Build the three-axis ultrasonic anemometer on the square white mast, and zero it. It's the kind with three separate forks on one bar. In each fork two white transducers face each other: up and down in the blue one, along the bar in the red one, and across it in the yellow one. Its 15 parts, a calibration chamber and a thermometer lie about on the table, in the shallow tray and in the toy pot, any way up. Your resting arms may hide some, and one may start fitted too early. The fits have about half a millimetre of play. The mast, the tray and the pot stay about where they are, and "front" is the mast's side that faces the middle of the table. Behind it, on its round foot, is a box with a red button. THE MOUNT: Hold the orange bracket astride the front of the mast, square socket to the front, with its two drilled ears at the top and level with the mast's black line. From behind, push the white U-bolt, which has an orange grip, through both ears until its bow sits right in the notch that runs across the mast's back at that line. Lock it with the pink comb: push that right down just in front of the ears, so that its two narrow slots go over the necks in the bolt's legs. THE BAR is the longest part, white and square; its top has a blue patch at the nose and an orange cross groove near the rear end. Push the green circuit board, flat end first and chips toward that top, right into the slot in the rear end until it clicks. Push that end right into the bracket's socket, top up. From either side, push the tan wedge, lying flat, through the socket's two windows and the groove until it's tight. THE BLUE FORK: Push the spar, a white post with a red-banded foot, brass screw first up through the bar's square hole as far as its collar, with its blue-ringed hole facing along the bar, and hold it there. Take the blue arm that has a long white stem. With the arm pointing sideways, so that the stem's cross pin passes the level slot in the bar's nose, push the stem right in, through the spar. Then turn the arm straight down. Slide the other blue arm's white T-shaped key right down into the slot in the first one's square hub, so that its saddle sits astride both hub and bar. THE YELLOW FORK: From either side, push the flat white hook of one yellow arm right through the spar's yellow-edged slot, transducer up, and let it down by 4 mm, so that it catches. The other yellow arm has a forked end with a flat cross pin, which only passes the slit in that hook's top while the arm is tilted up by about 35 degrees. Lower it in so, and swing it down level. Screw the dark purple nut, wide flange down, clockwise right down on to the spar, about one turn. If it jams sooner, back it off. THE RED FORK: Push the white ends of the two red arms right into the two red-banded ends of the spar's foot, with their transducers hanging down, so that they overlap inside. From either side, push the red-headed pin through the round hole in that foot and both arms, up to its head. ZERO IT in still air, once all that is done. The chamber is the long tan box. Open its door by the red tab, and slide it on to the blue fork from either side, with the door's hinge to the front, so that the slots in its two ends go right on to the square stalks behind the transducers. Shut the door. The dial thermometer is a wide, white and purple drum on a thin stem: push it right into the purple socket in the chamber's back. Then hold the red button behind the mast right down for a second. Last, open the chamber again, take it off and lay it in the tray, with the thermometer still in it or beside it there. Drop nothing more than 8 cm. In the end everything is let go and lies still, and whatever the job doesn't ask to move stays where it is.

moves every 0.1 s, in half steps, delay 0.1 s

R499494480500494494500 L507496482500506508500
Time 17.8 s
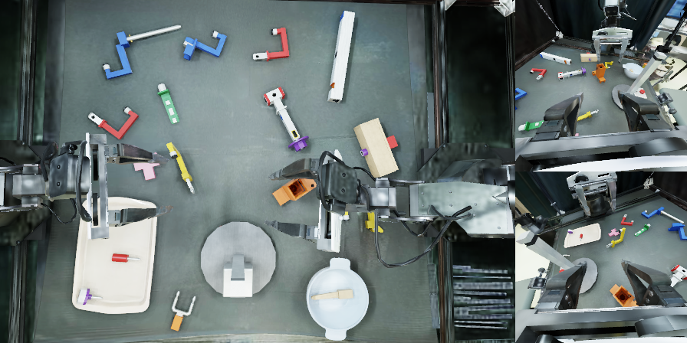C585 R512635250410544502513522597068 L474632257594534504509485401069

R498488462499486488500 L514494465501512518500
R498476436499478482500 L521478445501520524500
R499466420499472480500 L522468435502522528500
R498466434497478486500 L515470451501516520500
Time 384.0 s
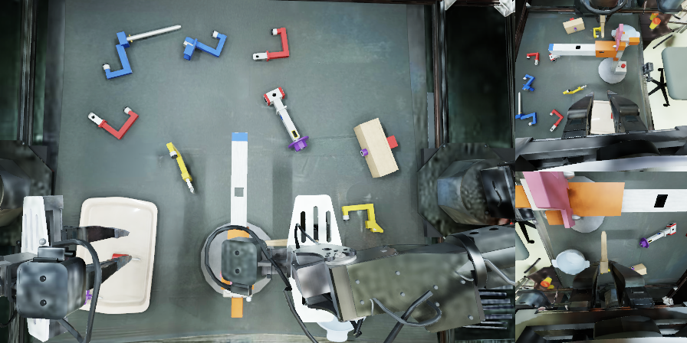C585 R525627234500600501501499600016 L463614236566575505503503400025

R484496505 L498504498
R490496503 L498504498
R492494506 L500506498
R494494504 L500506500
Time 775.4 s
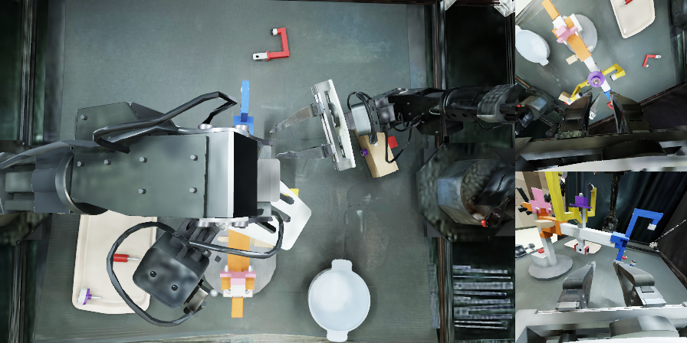C585 R515638275404505473473483595035 L500601257499600498414500551033

R478512577527532484500 L499516522500454504500
R483510581527530484500 L497518524500454504500
R485506581525530483500 L495518524500454504500
R491506583523530481500 L493514522502454504500
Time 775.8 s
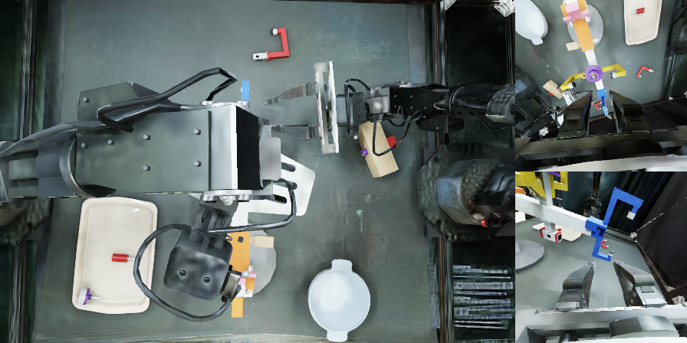C585 R512641289402518494489469595035 L500602261498600498403498525033

R495504584523532481500 L489508521502454502500
R499502586521532479500 L487506521502456500500
R501502586521530479500 L487508523502454500500
R505502582519530477500 L487506523502454500500
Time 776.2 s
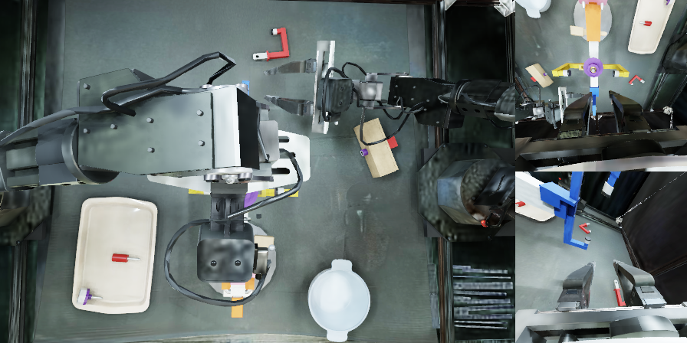C585 R512644303406531515501457590035 L498604264497600499400497497033

R509502584515530475500 L487508521500454500500
R513504579510530471500 L487508519500454500500
R514506573508528469500 L485506521500454500500
R516508567506524468500 L485510521502454500500
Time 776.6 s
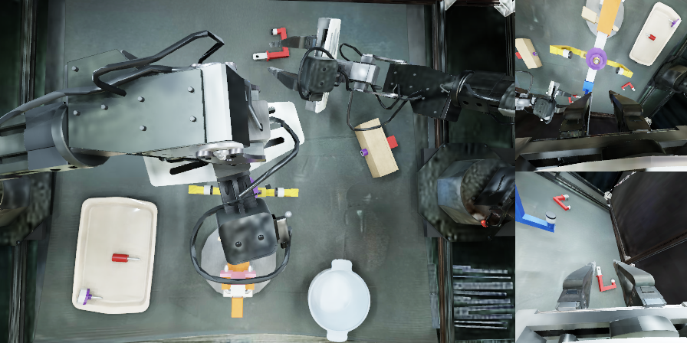C585 R515647318418545535508448585035 L496605268497600499405497469033

R516508561502522468500 L485510519502454500500
R515510555500518466500 L485512517502454500500
R515512549498518464500 L483512519500454500500
R517516547496516462500 L483512519500454500500
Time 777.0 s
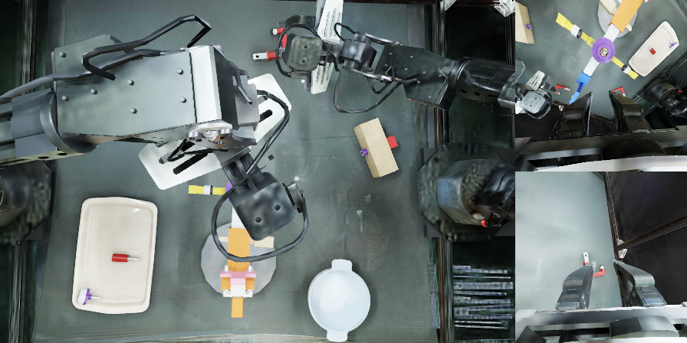C585 R520650328434561545507446584035 L493606271497600499417497444033

R519516545496516460500 L483514519502454500500
R516514541492516462500 L481514517502456500500
R514512537490516463500 L481514517502456500500
R509512523484512465500 L481514517502454500500
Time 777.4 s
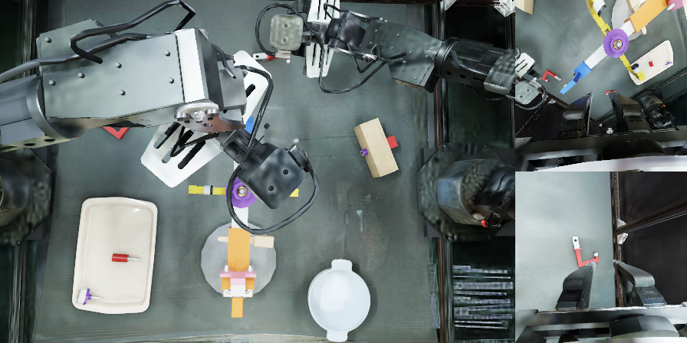C585 R525654336457576548503448585035 L490608274497600500436498423033

R505512512480510467500 L481516517502454500500
R496510498474508471500 L479518515502454500500
R489508491470506474500 L479520517502454500500
R481504479467500476500 L479520517502454500500
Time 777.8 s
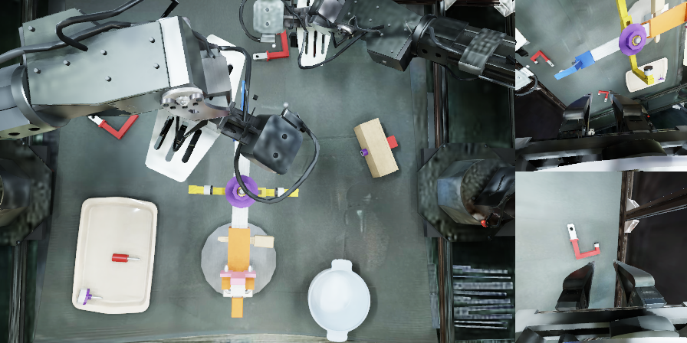C585 R527658338477589539498460592035 L486610277497600500460499408033

R474500471465498478500 L479520517502454500500
R472496464463494482500 L479520517502454500500
R468488460461492484500 L479522515502454500500
R468484460465490490500 L477522515502452500500
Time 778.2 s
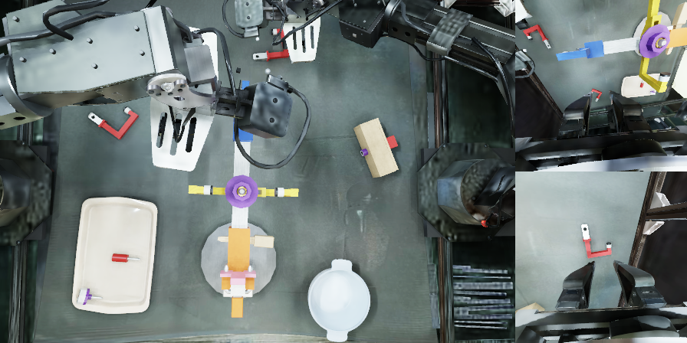C585 R525660333491598517493482598035 L483613279497600500487500401033

R468480462469490492500 L477524515502454500500
R477482475482494497500 L477524513502454500500
R483484489492496500500 L475526515502454500500
R486486495 L475526513502454500500
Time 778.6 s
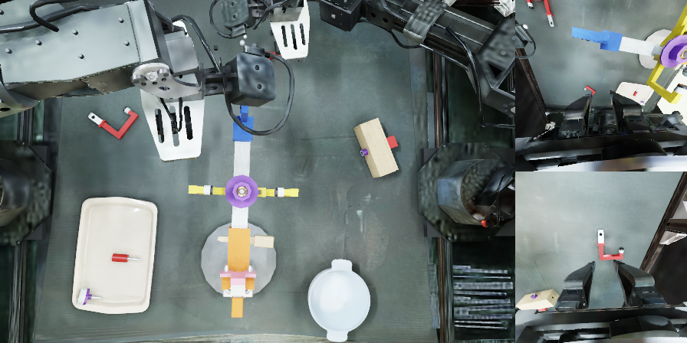C585 R522659328496600500488499599035 L478616281497600500515500401033

R488486499 L475528513504454500500
R490488501 L475528513504454502500
R490488501 L473530514502454502500
R490486501 L473532512502454500500
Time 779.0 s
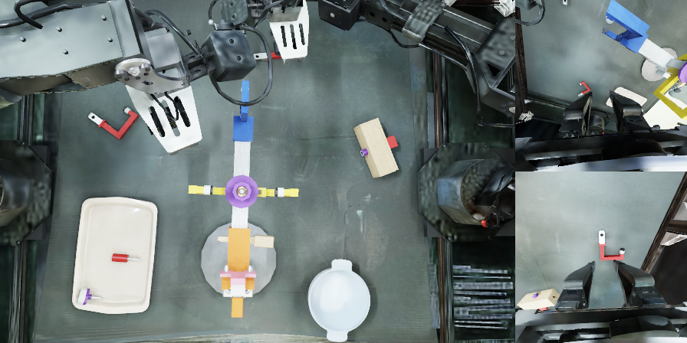C585 R522659327496600500488500599035 L474620283496600501542502409033

R492490500 L473532512502454500500
R494492498 L473532510502454502500
R494492498 L471534510502454502500
R494492498 L471536512502454502500
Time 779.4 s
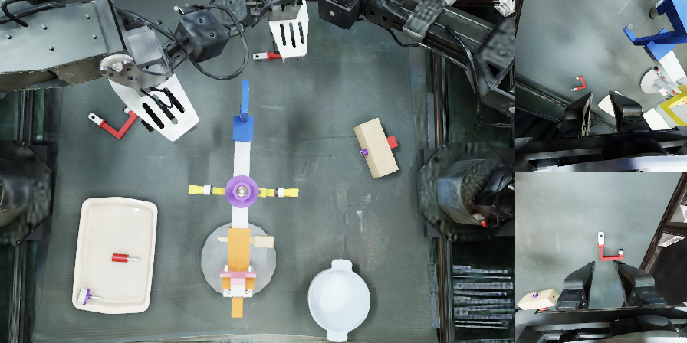C585 R522658328496600500488500599035 L469624284496600501566503425033

R494492498 L471536510504454500500
R496494496 L471536510504454502500
R496494498 L470536508502454502500
R496494498 L468538508502454502500
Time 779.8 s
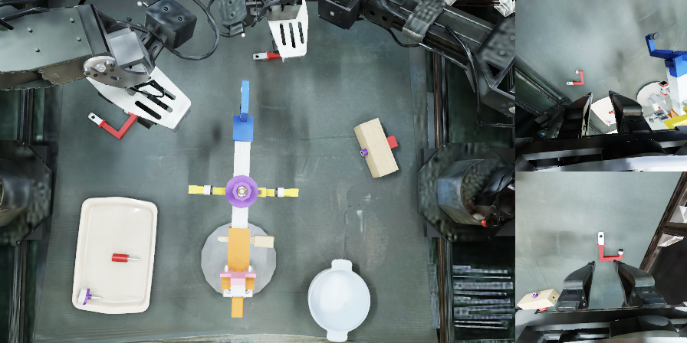C585 R521658328495600500488499599035 L464628286496600501584504447033

R496494496 L466538508502454502500
R496494496 L466540508502454502500
R496494498 L466540508502454502500
R496494498 L466542506502456502500
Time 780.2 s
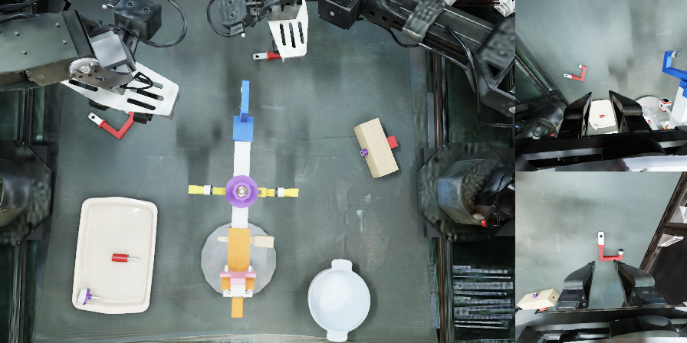C585 R521658328495600500488499599035 L459633286496600501596504473033

R496494496 L464542506502456502500
R496494498 L464542504502454502500
R496494496 L464544504502454504500
R496494496 L462544502502454504500
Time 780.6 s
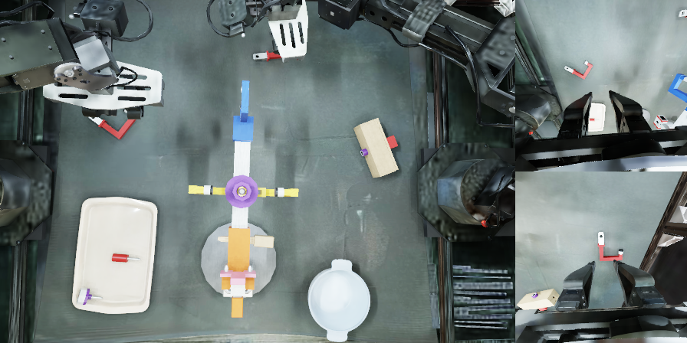C585 R521658328495600500488499599035 L454638287497600501600503500033

R496494496 L462546502502456504500
R498496498 L462546502502454504500
R496494498 L462546502502454504500
R496494496 L460546498500456504500
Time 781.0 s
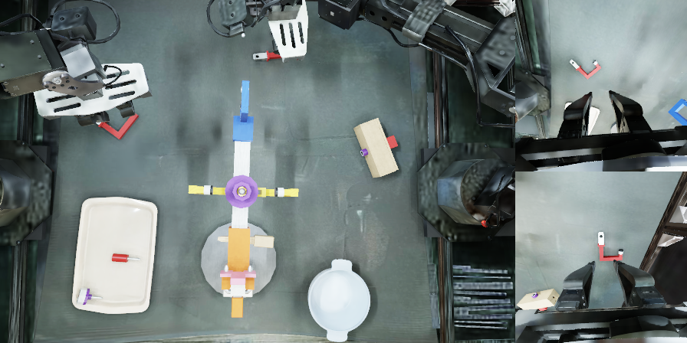C585 R521658328495600500488499599035 L448644287496600502596503528033

R496496498 L458546498502456504500
R496494498 L460548498502454504500
R496496498 L460546496500456502500
R498496498 L470536498500472504500
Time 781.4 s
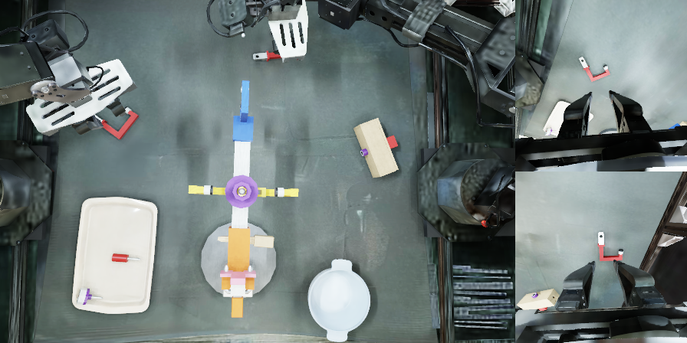C585 R521658328495600500488499599035 L443650287497600503584502554033

R496496498 L472534498498474504500
R496494496 L474534496498476504500
R496494496 L474532496498474504500
R496494498 L478528495498480506500
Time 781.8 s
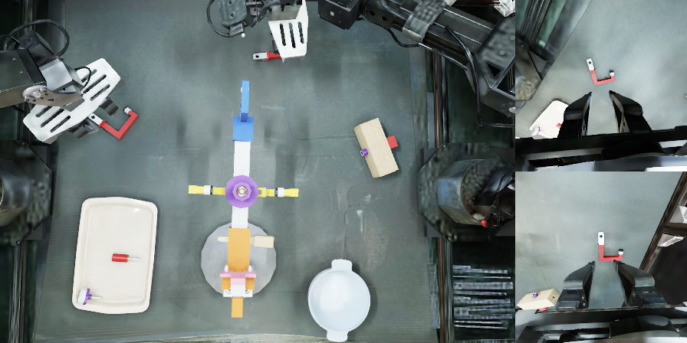C585 R521658328495600500488499599035 L439653287497600502574501567033

R496494498 L478528495498482506500
R498496498 L480528495498484504500
R496494498 L478526497500484504500
R496494498 L478526495500482506500
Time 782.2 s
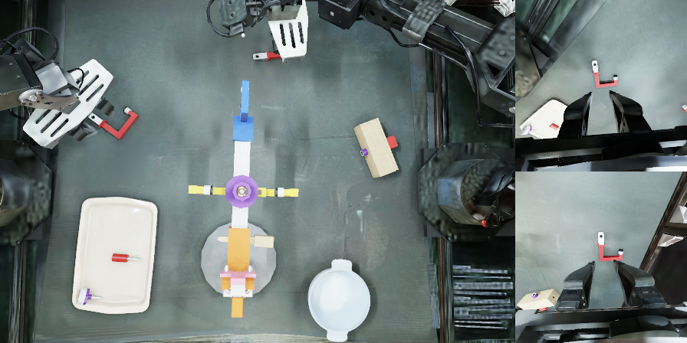C585 R521658328495600500488499599035 L437655287497600502567500574033

R496494498 L482524495498486506500
R496494496 L484520495498494506500
R496494496 L488518497498498506500
R496494498 L490516497498498506500
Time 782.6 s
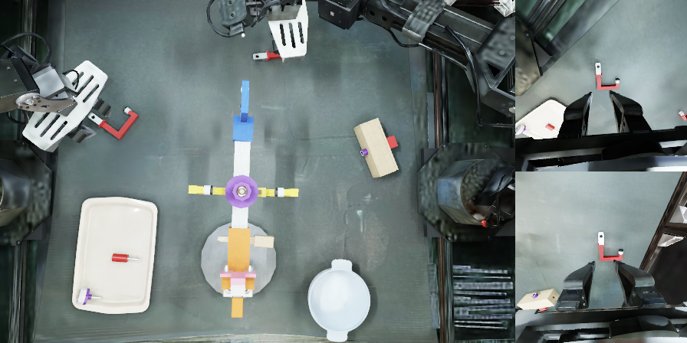C585 R521658328495600500488499599035 L436656286497600503562500578033

R496494498 L492516496498498506500
R496496496 L492516496498498506500
R496494498 L490516497496498506500
R496494498 L490516497496500506500
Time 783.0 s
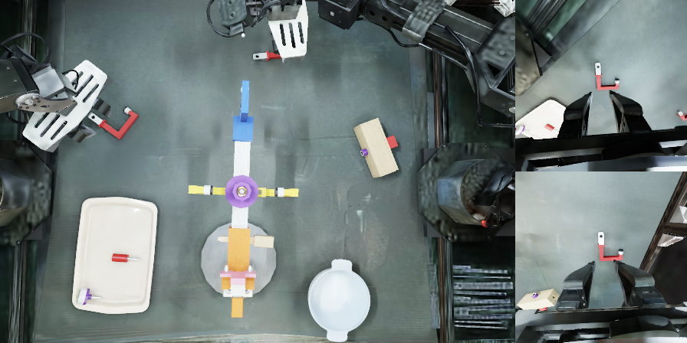C585 R521658328495600500488499599035 L436656287497600503562499579033

R496494498 L490516497496498506500
R496494498 L490516495496500506500
R496494498 L490516495498500506500
R496494498 L492516496498500506500
R496494496 L490516497498500506500
R496496498 L490516497496500506500
R496494498 L490516497496498506500
R498494498 L490516497498500506500
R496494498 L490516497498500506500
R496494496 L490516495498500506500
R496494498 L490516495496500506500
R496506496 L492512494496500506500
R494520494 L490510497496498506500
R496534492498498502500 L492510496498500506500
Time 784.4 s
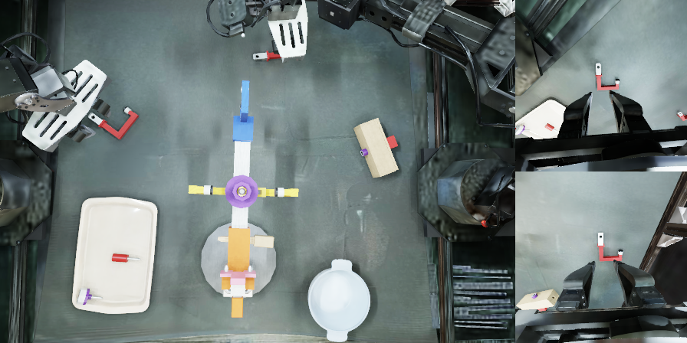C585 R521659328495600500487499599035 L435656286497600503562500579033

R497540490 L494510498
R497538490 L494512498
R500534492496500500500 L494512498
R499528490 L496512498
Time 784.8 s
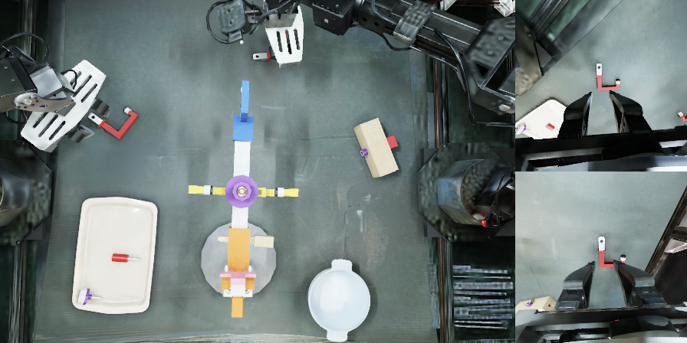C585 R520665327494600500487500599035 L435656286497600503562500579033

R502518492 L494512498
R502516494 L496512496
R502516494 L494512498
R502514496 L494512496498500506500
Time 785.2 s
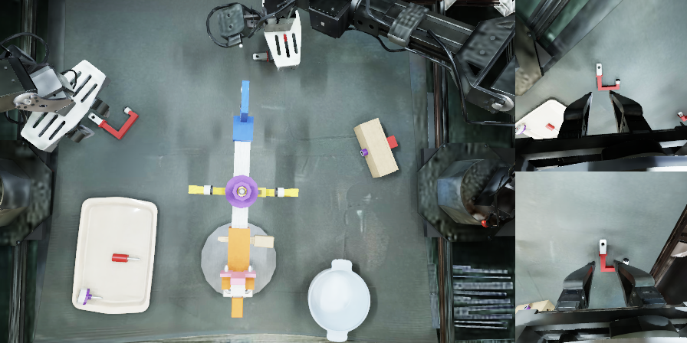C585 R520668327493600499487501599035 L435656286497600503562500579033

R502516496 L494512498
R502516494 L494512498
R502516494 L496512498
R502510494 L496512498
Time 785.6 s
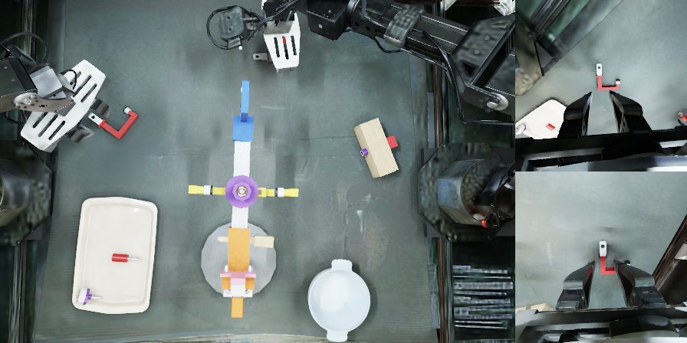C585 R520670327493600499487501599035 L435656286496600503562500579033

R502506492 L496512498
R502504494 L494512498
R502502494 L496512498
R502504494 L496512498
R502502494 L496512498
R502502494 L496512498
R502502494 L496512496
R502502494 L494512496
R502502494 L496512496
R502502494 L496512498
R502502494 L496512498
R502502494 L496512496
R502502494 L496512496
R502500494 L496512498
R502502494 L496512498
R502502494500498498464 L496512498
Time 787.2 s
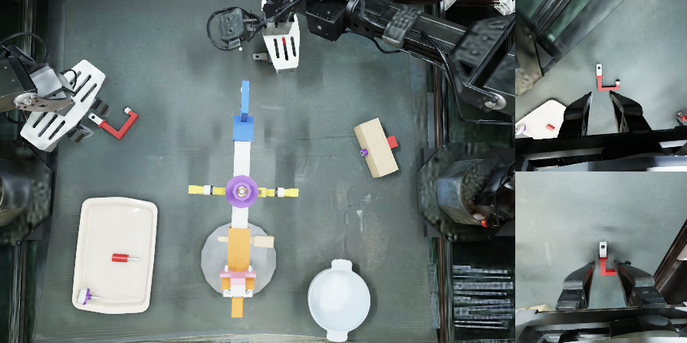C585 R520671327494600498487501599035 L435656286496600503562500579033

R502502494500500498464 L496512498
R502502496500500498478 L496512496
R502502496500500498491 L496508498
R502500498500500500491 L498506498
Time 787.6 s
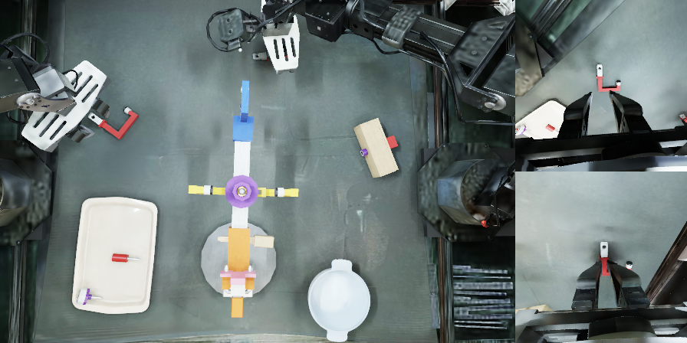C585 R520671327494600499487501599009 L434657286495600503561501579033

R502500496500500500491 L498506496
R504502498 L498506496
L498504498
R502502496 L498504498
R502502496 L498504496
R502502496 L498504496
R502502496 L498504498
R502502496 L498504498
L500504498
R502502496 L498504498
L500504498
R502502496 L498504498
L498504498
L498504496
L498518498
L498530500
L496540500
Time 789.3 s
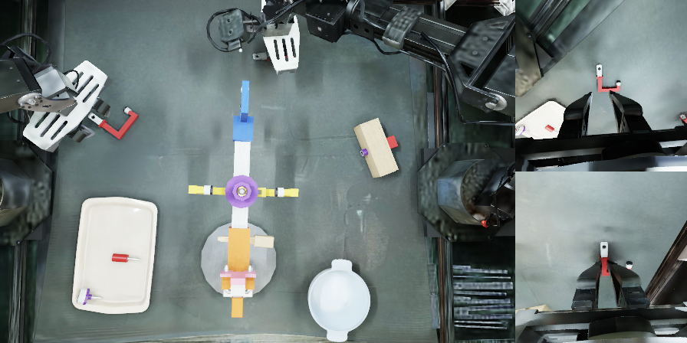C585 R520671327493600499487500599009 L435658287495600503561501579033

L494542498
L492542498498498504500
L494536498
L492532498
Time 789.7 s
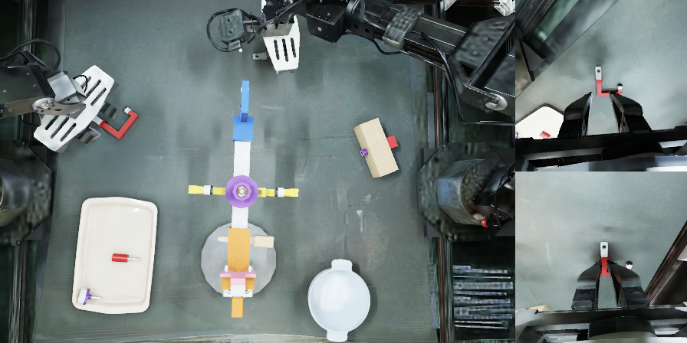C585 R520671327493600499487500599009 L435664287495600503562501579033

L492526498
L490524499
L492520498
L490520499
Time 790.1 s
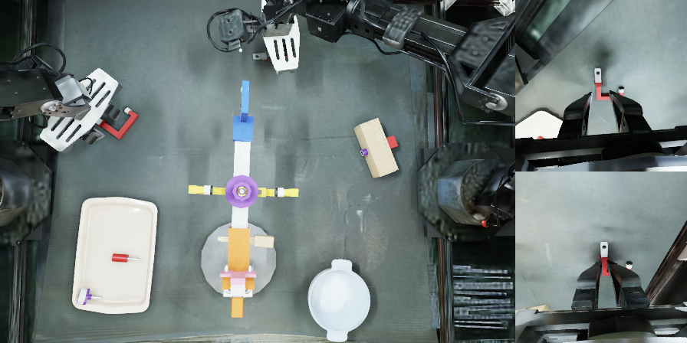C585 R520671327493600499487500599009 L435667287495600503562501579033

L490522497
L488520497
L490514497
L490510499
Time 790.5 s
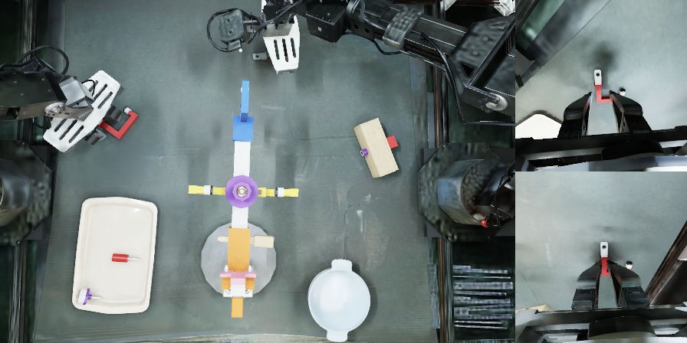C585 R520671327493600499487500599009 L435669287495600503562501579033

L490508499
L490506499
L492506496
L490506497
L492506496
L492506496
L492506496
L492506496
L492506496
L492506496
L492506496
L492506496
L492506496
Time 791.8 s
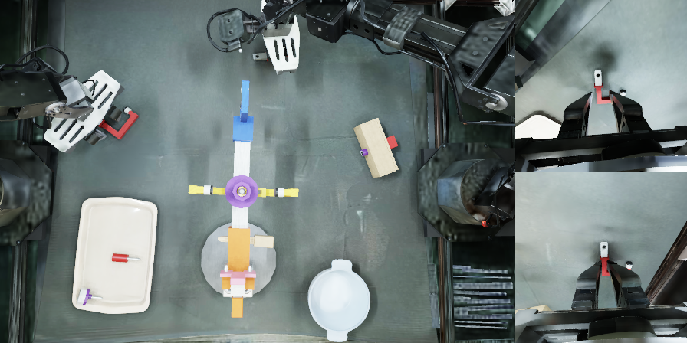C585 R520671327494600499487500599009 L435670287495600503561501579033

L494504498
hold
hold
hold
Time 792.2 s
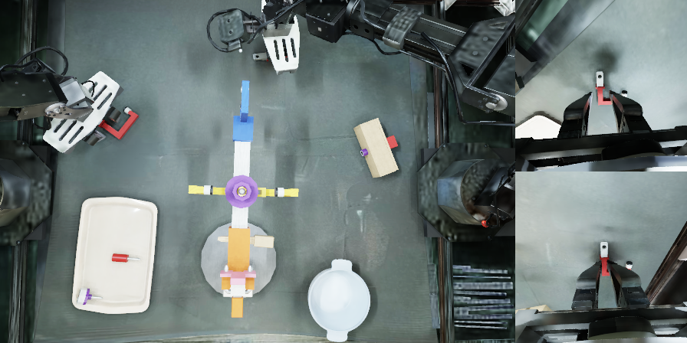C585 R520671327494600499487500599009 L434670287494600502561502579033

hold
hold
hold
hold
hold
L500502500
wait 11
L500500500500500500468
